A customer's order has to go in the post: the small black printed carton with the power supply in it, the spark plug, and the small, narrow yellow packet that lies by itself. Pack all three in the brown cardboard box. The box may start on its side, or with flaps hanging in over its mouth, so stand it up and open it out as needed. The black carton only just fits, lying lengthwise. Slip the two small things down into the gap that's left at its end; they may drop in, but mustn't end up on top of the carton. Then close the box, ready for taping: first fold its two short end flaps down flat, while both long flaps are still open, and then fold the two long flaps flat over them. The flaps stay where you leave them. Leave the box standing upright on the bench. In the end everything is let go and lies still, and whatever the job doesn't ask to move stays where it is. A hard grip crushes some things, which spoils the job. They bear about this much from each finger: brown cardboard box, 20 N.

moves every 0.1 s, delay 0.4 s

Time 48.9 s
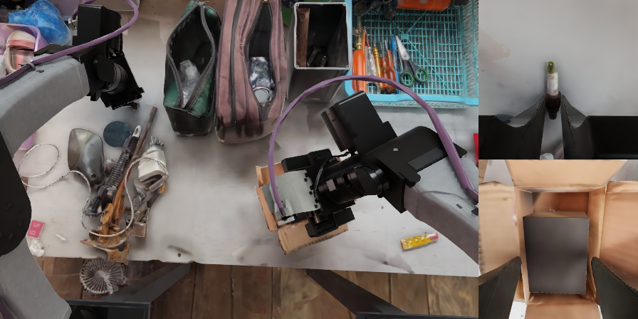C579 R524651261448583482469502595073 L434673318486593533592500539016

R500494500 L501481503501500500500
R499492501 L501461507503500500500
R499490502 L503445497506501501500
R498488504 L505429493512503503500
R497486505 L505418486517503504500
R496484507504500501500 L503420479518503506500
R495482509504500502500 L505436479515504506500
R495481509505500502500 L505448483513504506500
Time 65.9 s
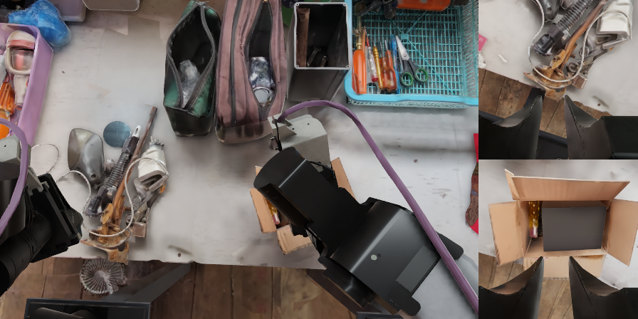C579 R520636260491591541596496529026 L429630252484588545595500532023

R497492506
R498494505
R499497502
R500499501
hold
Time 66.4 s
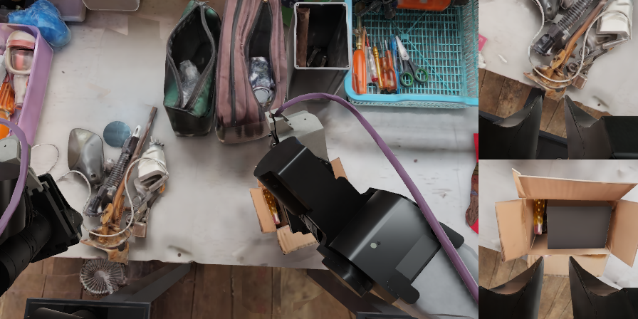C579 R519635260488592539595499531026 L429630252484588545595500532023

hold
hold
hold
R471503491500500500492
R442507482500500500492
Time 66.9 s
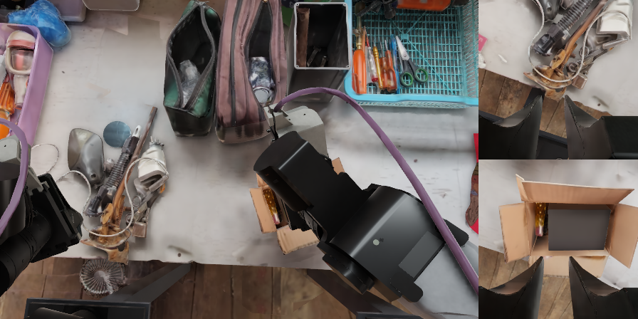C579 R518634261488591539595499531026 L429630252484588545595500532023

R430511477500500500486
R436513477501503500488
R459517486502506500491
R474523492502506501500
R497534500502505501500
R512543504502504500500
R528539500500503497500
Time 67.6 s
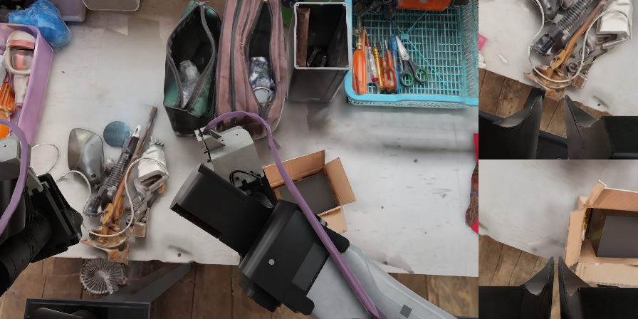C579 R497638254487592536593499536002 L429630252484588545595500532023

R532526502500502496500
R535497506501501497500
R536474508
R537472509
R535482508
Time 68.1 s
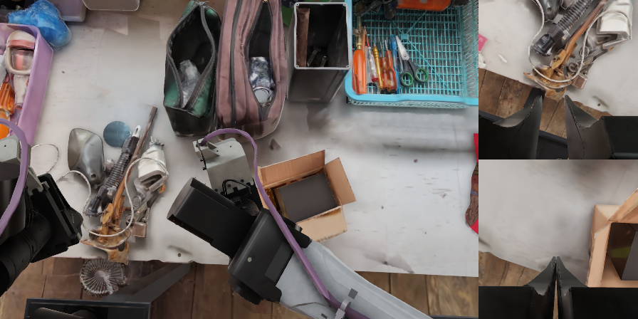C579 R496651255487592538595500532000 L429630252484588545595500532023

R535504504
R533517502
R524526499
R516531496
R509526494
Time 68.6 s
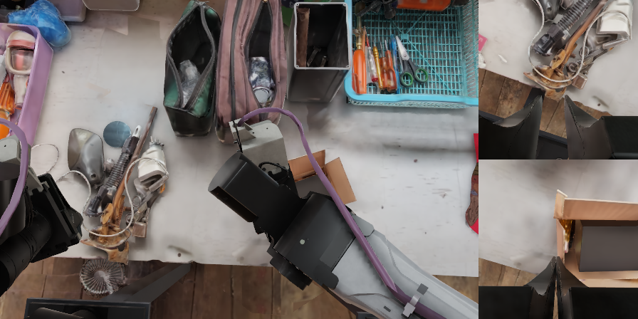C579 R508645260488591539596500529000 L429630252484588545595500532023

R509522493
R509502493498499498500
R511485491497500497500
R518459494497500498500
R518433503
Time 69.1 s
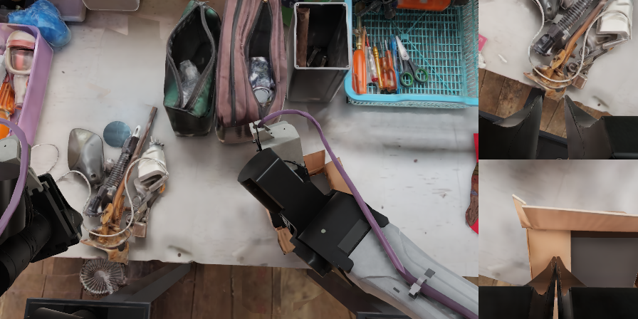C579 R513652262486590541595500531000 L429630252484588545595500532023

R530437520505500506500
R546457527507499507500
R563487523503498502500
R567505517500495499500
R556514510499493499500
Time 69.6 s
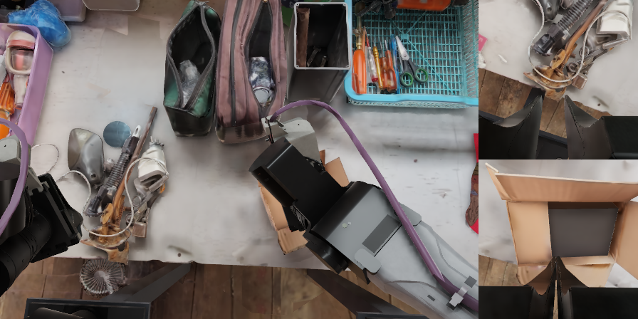C579 R521641261492593535595497530000 L429630252484588545595500532023

R545513507499492500500
R521524499500492501500
R504537494501493501500
R483538483499494500500
R471534477497497500500
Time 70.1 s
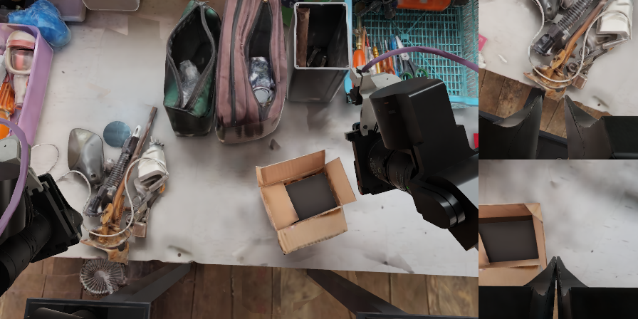C579 R546636274491592539597499525000 L429630252484588545595500532023

R460512476497498500500
R459495476497501499500
R465497481499503499500
R466503491502505501500
R478521494501505501500
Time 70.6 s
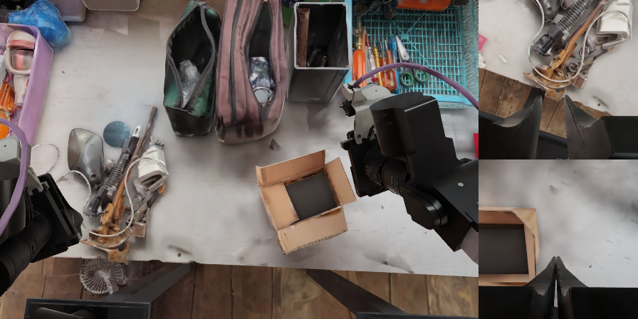C579 R544646273486591540594500533000 L429630252484588545595500532023

R485532496501505501500
R495532494500504499500
R503531487497503497500
R503501488498502498500
R503480487497501498500
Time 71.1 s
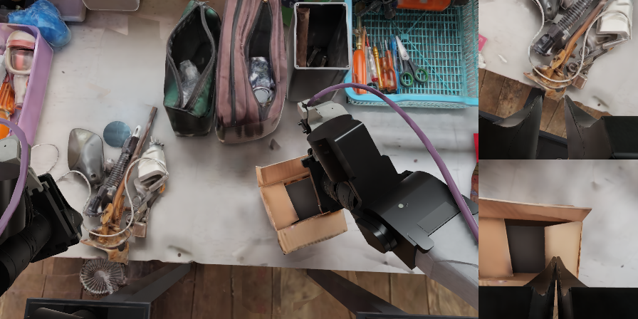C579 R530647268486591539594500534000 L429630252484588545595500532023

R499453486498491498500
R490426495503481502500
R479438496507468506500
R476466490506458506500
R480494480502452502500
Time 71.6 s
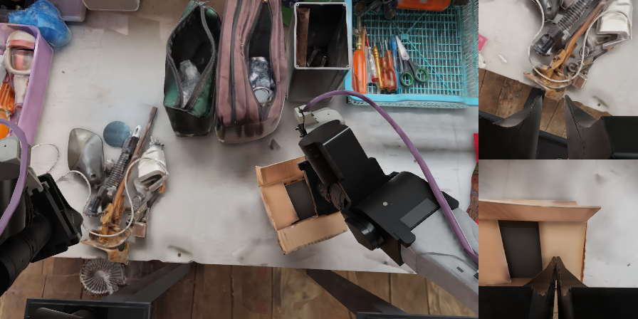C579 R532650265491594534595498532000 L429630252484588545595500532023

R482502478500449501500
R485500479500449501500
R486499479500449501500
R489499487501456502500
R491499495501463503500
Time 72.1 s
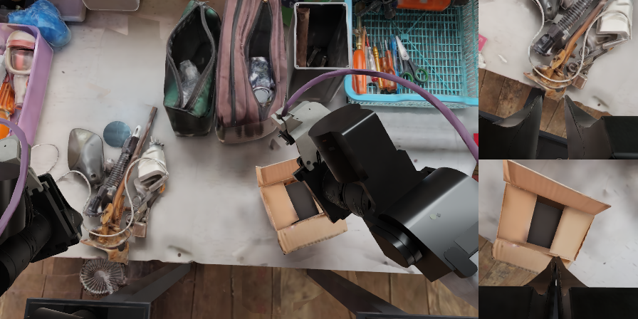C579 R527633264475592531576499565000 L429630252484588545595500532023

R493500498501475503500
R494500498501485503500
R495499498501492503500
R496499498500496502500
R497499498
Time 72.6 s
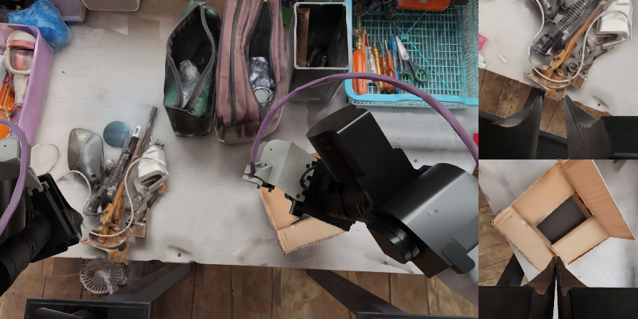C579 R524634259464592512532500595000 L429630252484588545595500532023

R497499498
R498499498
R498499499
hold
hold
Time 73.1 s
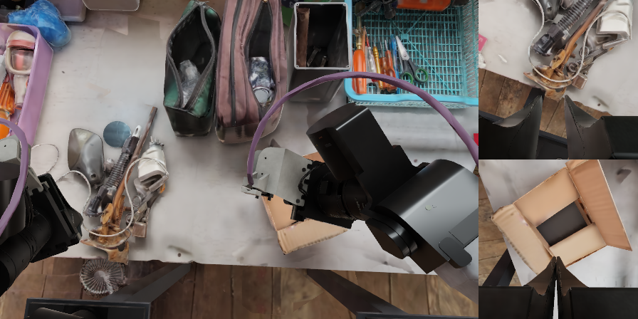C579 R524634259461592509524500597000 L429630252484588545595500532023

hold
R510508473507495497500
R521517446515490493500
R529523433524484487500
R529524443531482484500
R526535464535485482500
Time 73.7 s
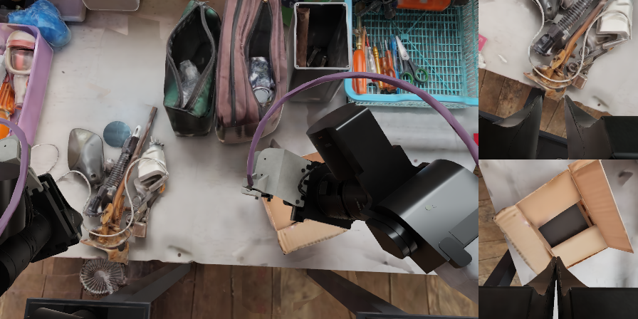C579 R523634258460591509523500597000 L429630252484588545595500532023

R526545478537488481500
R524552497541495484500
R522553510545499488500
R520542527540504491500
R523532537533507490500
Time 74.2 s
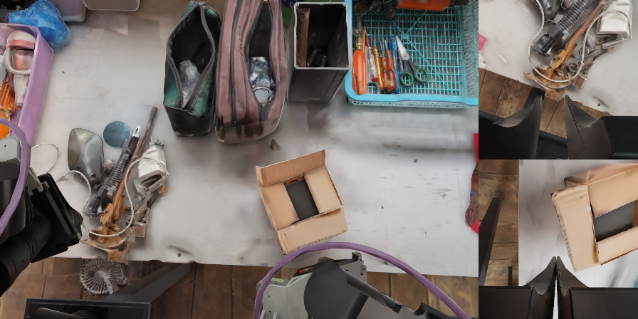C579 R528643233463589528490467594000 L429630252484588545595500532023

R519514541524507491500
R518506538516505489500
R517489529510503490500
R514477519507501492500
R507465509505500496500
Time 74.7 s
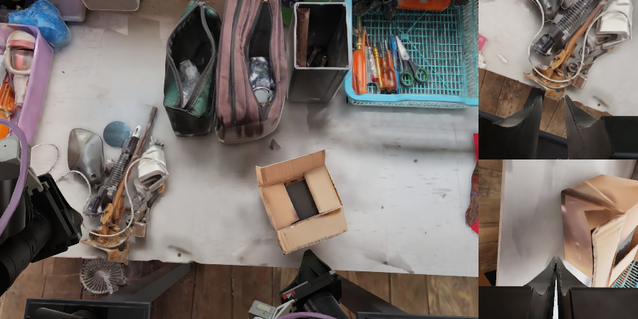C579 R525662237463569562484430569000 L429630252484588545595500532023

R499457504505501501500
R498460505497500503500
R497464508491498503500
R493471514480496504500
R490477515472492504500
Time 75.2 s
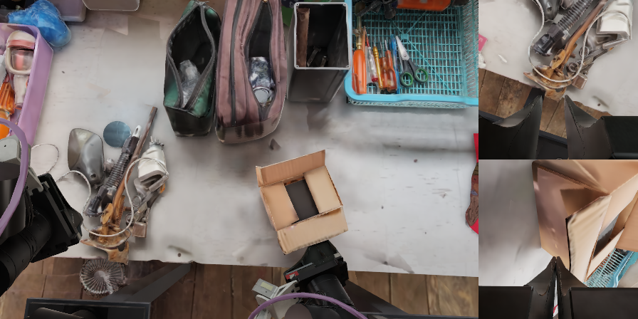C579 R530658245472568568476427564000 L429630252484588545595500532023

R485486518465489506500
R480494519460487507500
R477507519458486509500
R475514519458487512500
R478524511466489513500
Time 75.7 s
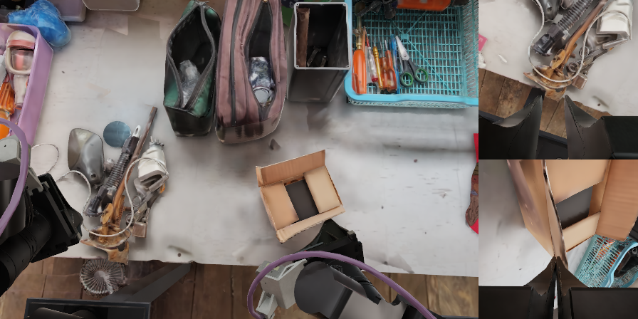C579 R532645251474582551477444580000 L429630252484588545595500532023

R481530503474491512500
R486526495483493509500
R491520493489495506500
R495502492493497504500
R500485492494498501500
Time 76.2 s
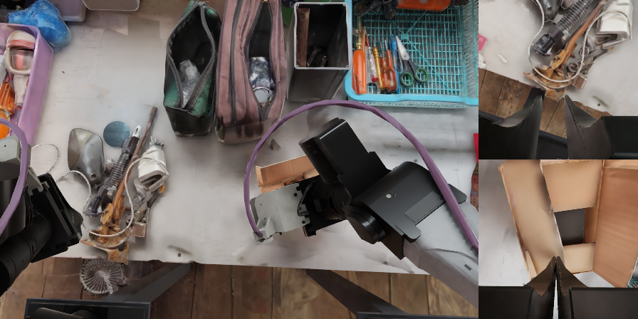C579 R527649262467594500474490596000 L429630252484588545595500532023

R499459497496499501500
R496438507
R492441521503500503500
R491453529504500503500
R495483520502500502500
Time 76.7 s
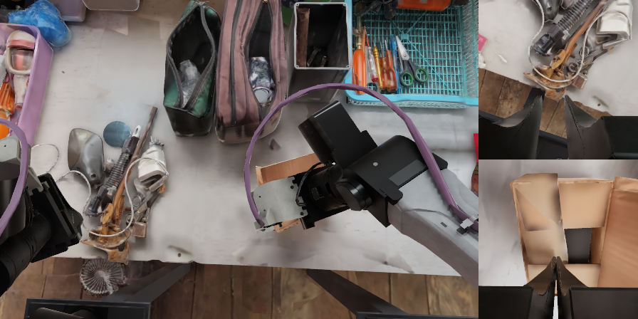C579 R525649260463592486470502595000 L429630252484588545595500532023

R500512508
R503519498497500498500
R504515495497500498500
R505513494497500498500
R505512494497500498500
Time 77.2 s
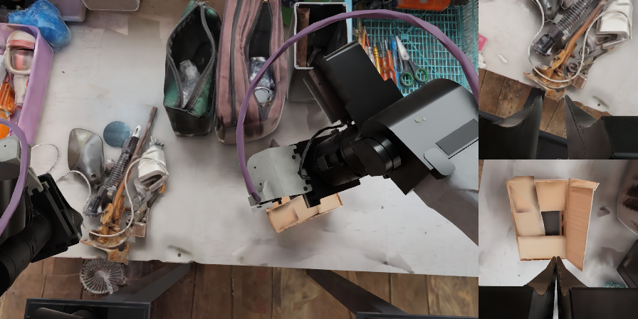C579 R522630268460591489469498595000 L429630252484588545595500532023

R505512494497500498500
R504511495497500498500
R503508496
R502505498
R502504499
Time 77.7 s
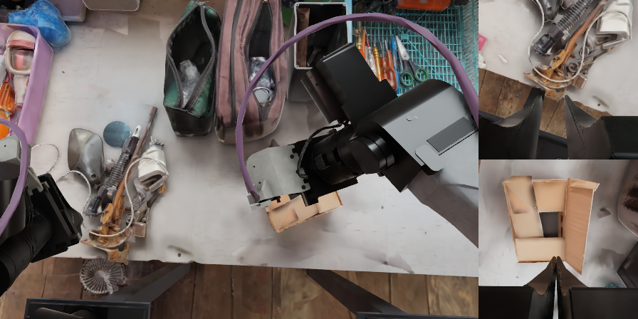C579 R522632268460591488469499595000 L429630252484588545595500532023

R501502500
hold
hold
hold
hold
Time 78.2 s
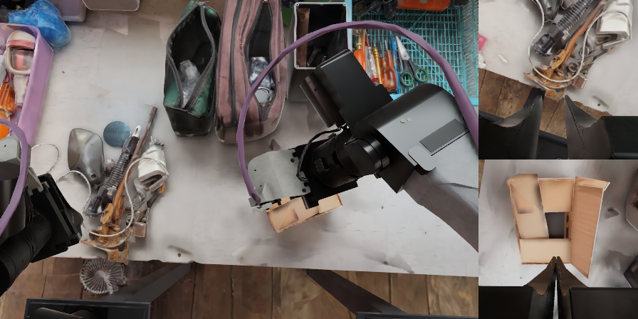C579 R522634267461591486469501595000 L429630252484588545595500532023

R491503531
R482505561
R480512565
R484515551502499502500
R493523517502498502500
R499531496503498502500
R504526479
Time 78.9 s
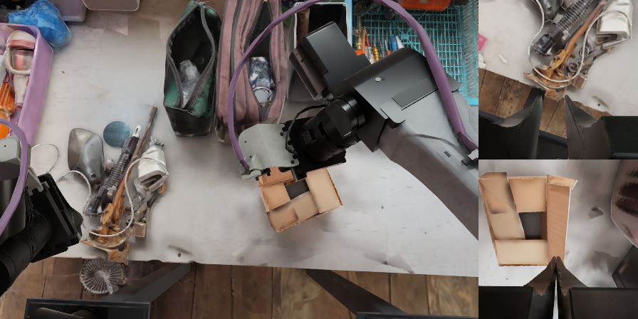C579 R519637278462591485470503595000 L429630252484588545595500532023

R507509471
R505475473503499502500
R505454471505499503500
R504459471505499503500
R503472469503499503500
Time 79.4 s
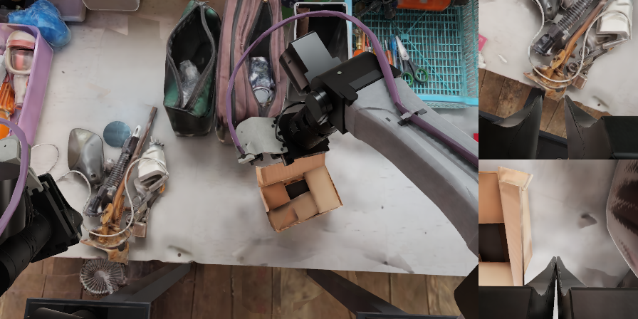C579 R520655282463591483470506595000 L429630252484588545595500532023

R503493468
R503506468
R499514478
R497519486
R495514491
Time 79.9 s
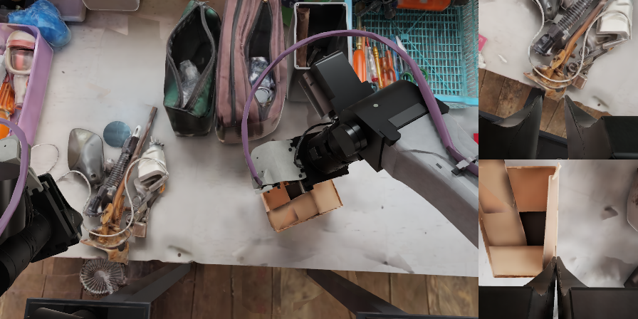C579 R524647272462591486469502595000 L429630252484588545595500532023

R496516491
R495502489
R494488487497499499500
R490467484497499499500
R486445484
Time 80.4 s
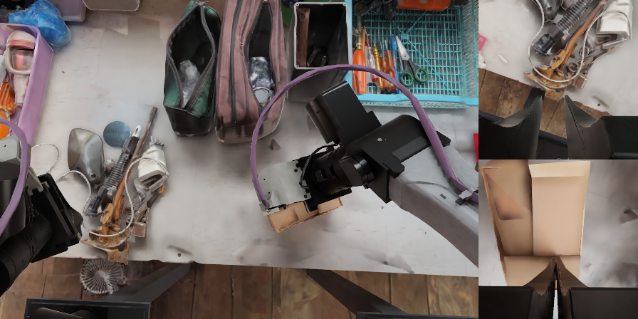C579 R526651267460591488470499595000 L429630252484588545595500532023

R481437497505500503500
R482439502508501505500
R488464502506501504500
R493486502504501502500
R495493501503500501500
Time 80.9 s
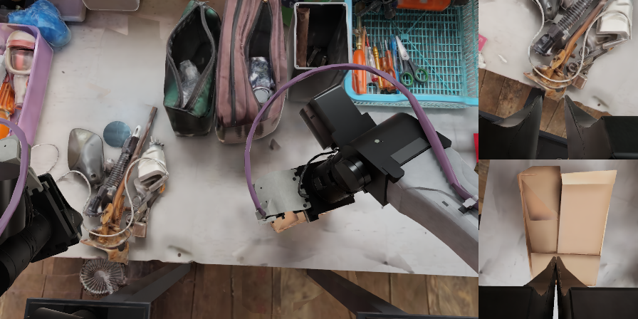C579 R525645261464591481469507595000 L429630252484588545595500532023

R495493500
R496493500
R496493500
R496493500
R496493500
R496493500
R496493500
R497493501
R498493502
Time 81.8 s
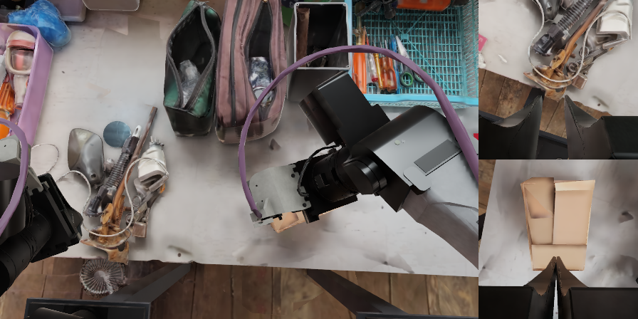C579 R523637261462591484469503595000 L429630252484588545595500532023

R499494503
R499496502
R499497502
hold
hold
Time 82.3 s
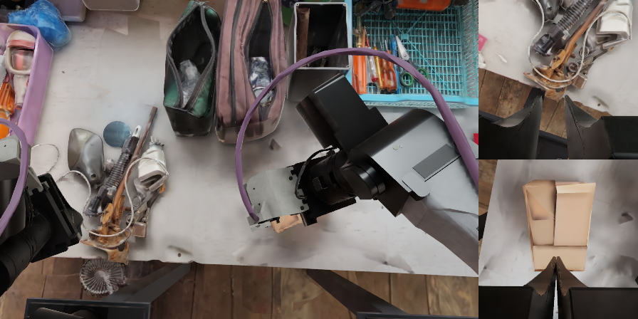C579 R522636261462591485469502595000 L429630252484588545595500532023

hold
hold
R516499502499505502540 L500500500500500500540
R531497504499509503540 L500501500500500500540
R552496504498515504540 L500500500500500500540
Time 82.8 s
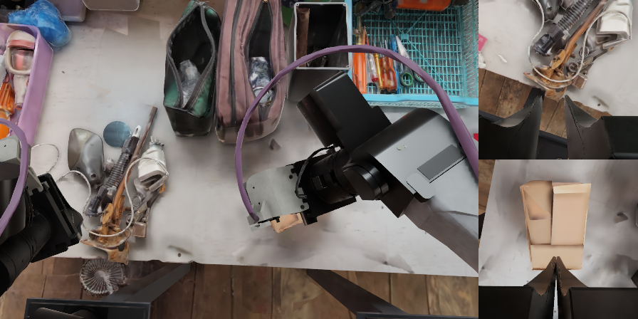C579 R522635262461591486469501595000 L429630252484588545595500532023

R565498500496519503540 L500500500500500500525
R571500498495520503540 L500500500500500500516
R571501497496519504521
R568502498496518505505
R564502497497517505500
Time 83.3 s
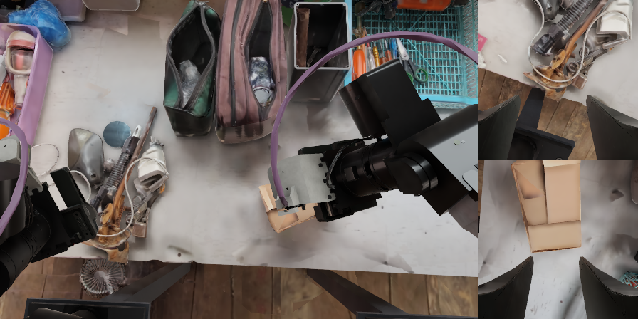C579 R533631265457590494482497598057 L429630252484588545595500532077

R551503496497513505500
R540504495497509505500
R521505495498504505500
R508504497499500504500
R499505496498498503500
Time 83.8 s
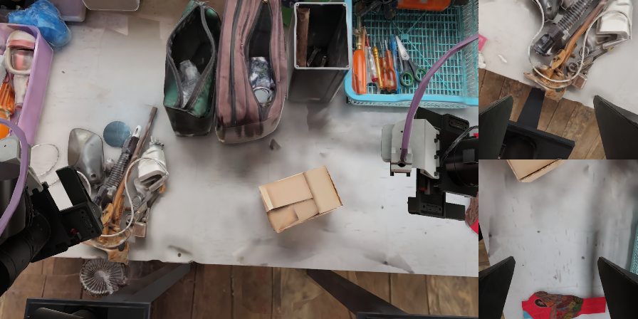C579 R563628269455589509515498599087 L429630252484588545595500532086

R499505496497499503500
R499505496497499503500
R499505496497499503500
R499505497498500502500
R500505497
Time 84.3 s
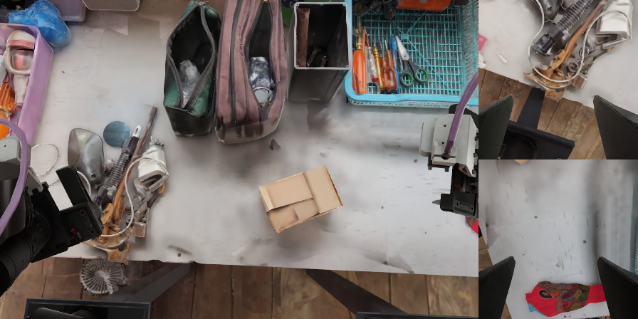C579 R571628269454588512521498598087 L429630252484588545595500532086

R500506497
R500506497
R500505497
R500504497
R500502498
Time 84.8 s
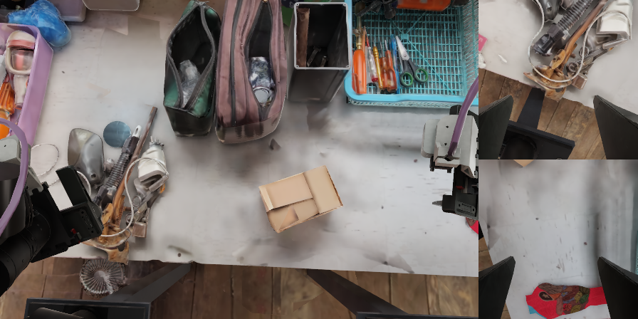C579 R571628268452587512520498598087 L429630252484588545595500532086

hold
hold
hold
hold
hold
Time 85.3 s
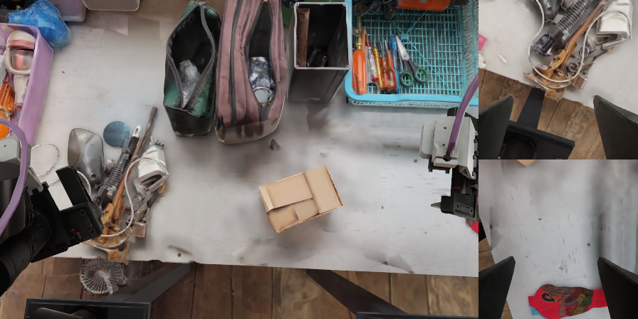C579 R571629267452587510520500598087 L429630252484588545595500532086

hold
hold
hold
hold
hold
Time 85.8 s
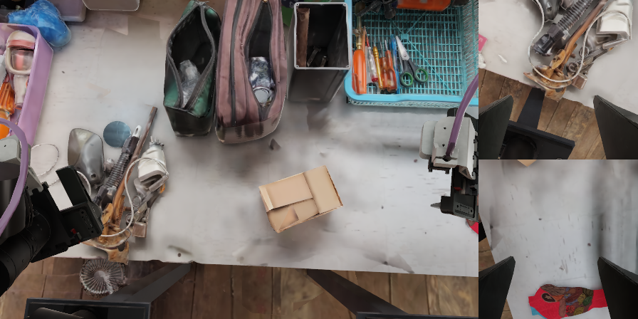C579 R571629267452587510520500598087 L429630252484588545595500532086

hold
hold
hold
hold
hold
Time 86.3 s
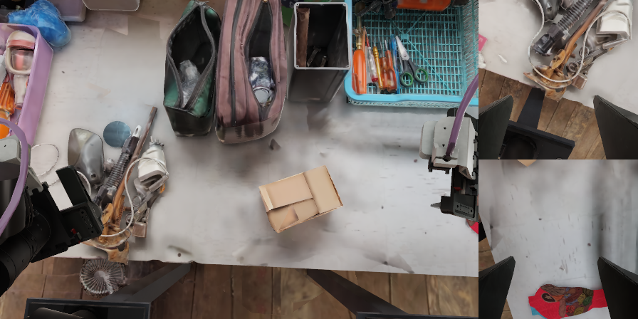C579 R571629267452587510520500598087 L429630252484588545595500532086

done
